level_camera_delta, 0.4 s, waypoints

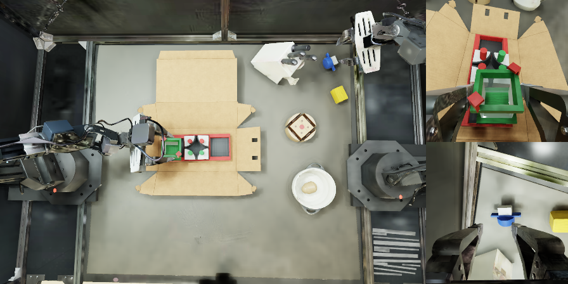R 351 785 344, -15 97 19, 21 22 -95, 40. L -145 776 65, 79 61 -8, 3 -16 -99, 56. Camera 860, -3 99 10, 100 3 0

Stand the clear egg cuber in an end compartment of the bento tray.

R504515498496500499499 L500500500500500500486
